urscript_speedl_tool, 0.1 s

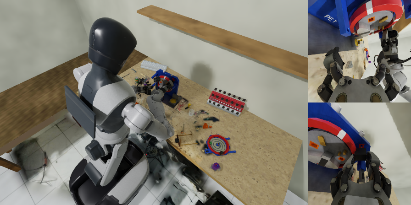R 146 928 988, 60 0 80, 57 -71 -42, 35. L -14 1042 1011, 98 14 11, 17 -94 -30, 103. Camera 1164, 0 77 63, 100 0 0

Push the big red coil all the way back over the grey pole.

speedl(in_tool([-0.004, 0.000, -0.005, 0.00, 0.00, 0.00]), a=5) # right
rq_move(255) # right
speedl(in_tool([0.000, 0.000, 0.000, 0.00, 0.00, 0.00]), a=5) # left
rq_move(39) # left
